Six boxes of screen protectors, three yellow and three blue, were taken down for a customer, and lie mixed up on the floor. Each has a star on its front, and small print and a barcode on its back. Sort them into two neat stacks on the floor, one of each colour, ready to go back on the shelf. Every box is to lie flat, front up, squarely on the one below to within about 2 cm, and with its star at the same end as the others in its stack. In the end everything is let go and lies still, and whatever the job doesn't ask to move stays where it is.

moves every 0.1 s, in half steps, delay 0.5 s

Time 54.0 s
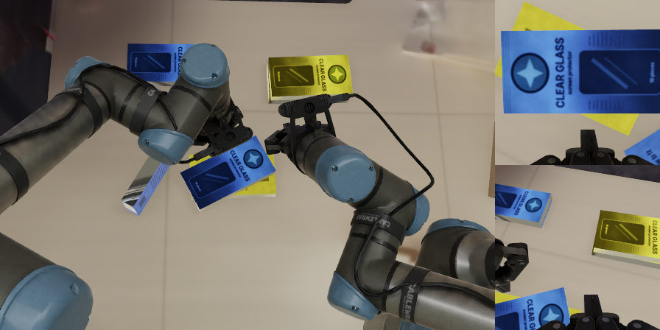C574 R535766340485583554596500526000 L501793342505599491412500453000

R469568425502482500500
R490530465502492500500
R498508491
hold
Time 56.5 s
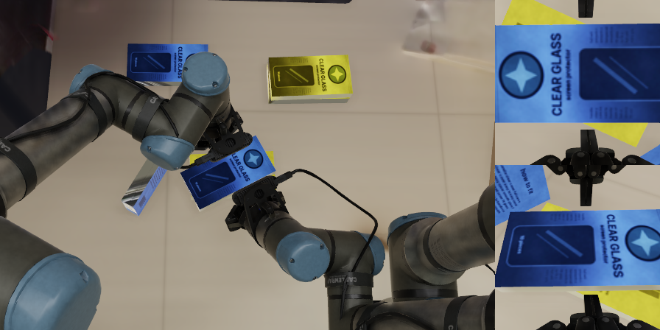C574 R516801315473581552588500547000 L502799341505599491412500453000

R497500503 L503500495
R497500505 L503500495
R499500506 L503500495
R497500505 L503500497
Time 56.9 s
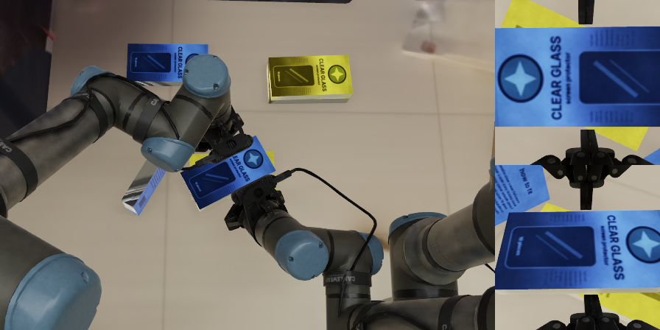C574 R516801315473581552588499547000 L502800340505599491412500453000

R497500505 L503500495
R497500505 L503498495
R497500503 L504498493
R497498503 L504500493
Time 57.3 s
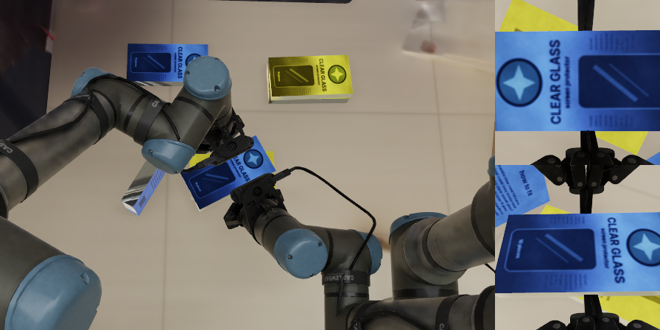C574 R515801316473581552588499547000 L502800340504599490412499453000

R497498503 L504500493
R497498503 L504500493
L504500493
L504500493
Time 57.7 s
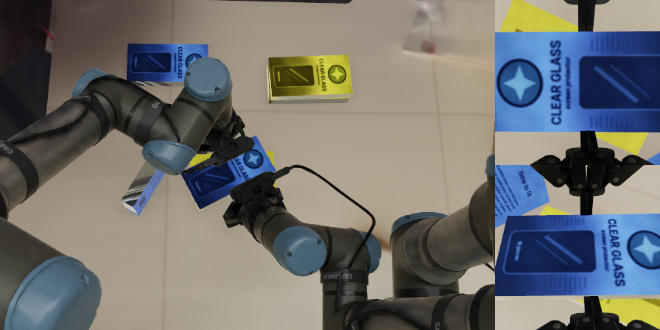C574 R515802317473581552588499547000 L503800339504600491412500452000

L504500493
L504500493
L504500493
R500492502 L503494495
R500486502 L503488495
R500462502 L503466495
R498444501 L502446499
R498454500 L502454500
R498480500 L502478500
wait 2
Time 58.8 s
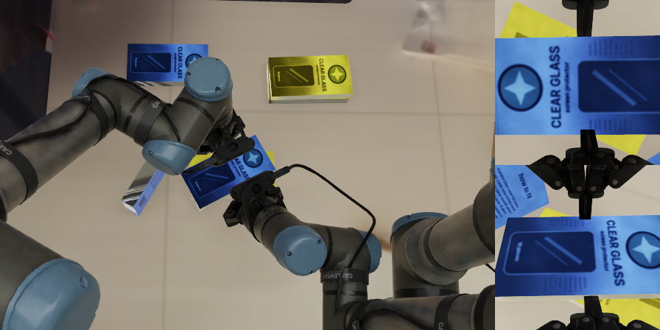C574 R515800317473581552588499547000 L503799339504599490412499452000

hold
R503500497 L499498504
R503500495 L496498507
R506498491 L496498509
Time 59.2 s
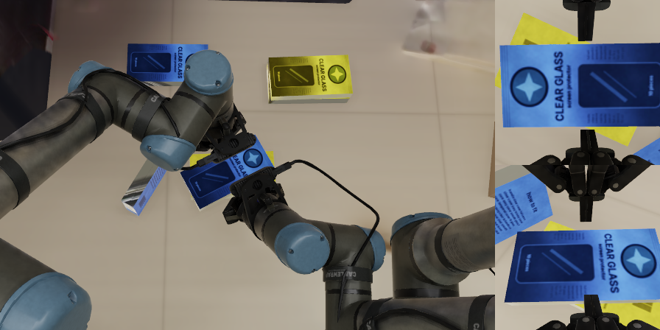C574 R515794317473581552588500547000 L503793339504599490412499453000

R504498493 L494498509
R504498493 L496500507
R503500495 L494500507
R503498495 L496500507
R503498495 L494502507
R503490497 L497492505
R502482499 L498486501
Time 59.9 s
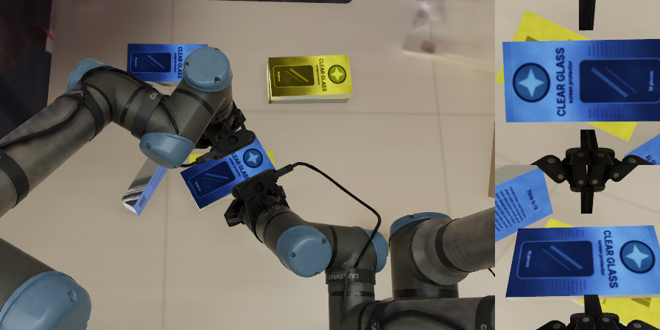C574 R515794316473581552588500547000 L502792340505599491412500453000

R500484500 L500486502
R498492500 L500494502
hold
hold
